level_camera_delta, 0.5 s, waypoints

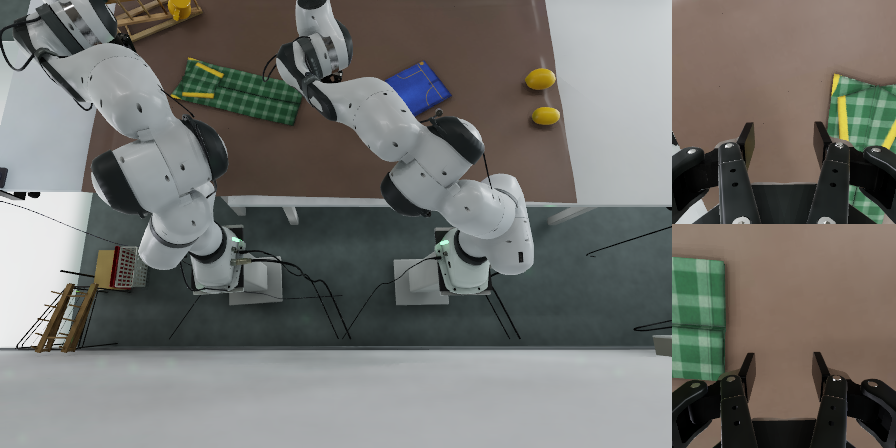R -44 1036 694, 2 100 -1, 99 -2 -12, 51. L -562 909 648, 0 100 -3, 22 3 98, 51. Camera 1139, 0 97 25, 100 0 0

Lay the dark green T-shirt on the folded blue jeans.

R420546509501510502501 L506499505503500500501
